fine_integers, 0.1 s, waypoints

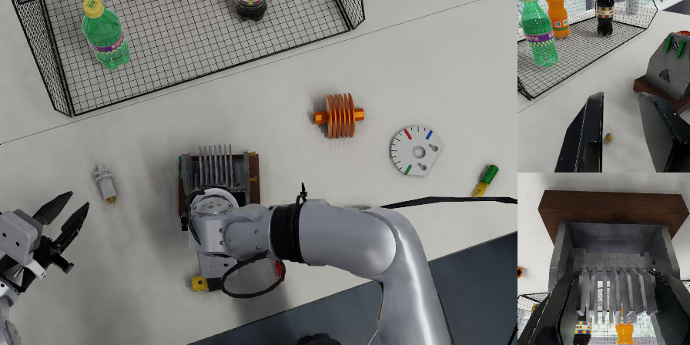R 334 39 86, 48 -5 -88, 9 100 0, 46. L 344 229 127, 72 -66 -20, -67 -74 0, 24. Camera 87 22 917, 31 -5 -95, -17 -99 0
33410,3894,8589,1218,26390,-365,4595,34356,22852,12657,19851,-7711,16258,2433

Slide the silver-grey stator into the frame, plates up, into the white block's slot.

34311,3683,8586,1278,26312,-264,0,34363,22776,12684,19873,-7777,16185,2474
